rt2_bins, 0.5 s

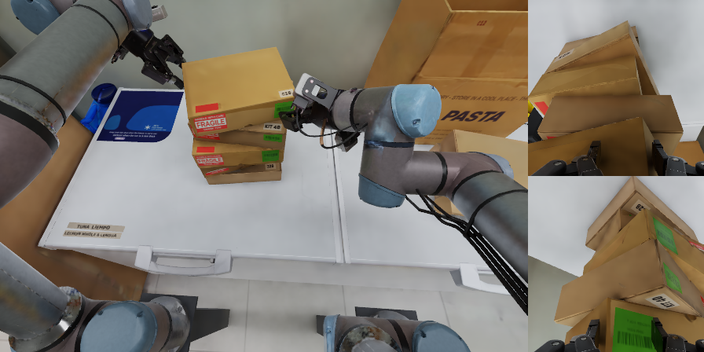R 503 -19 327, 58 57 -58, -71 71 0, 55. L 609 273 334, -9 -67 -74, 99 -13 0, 55. Camera 63 12 769, 49 5 -87, 6 -100 -2

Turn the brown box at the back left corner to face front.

0 109 144 128 133 120 80 93 157 110 128 133 126 80 93
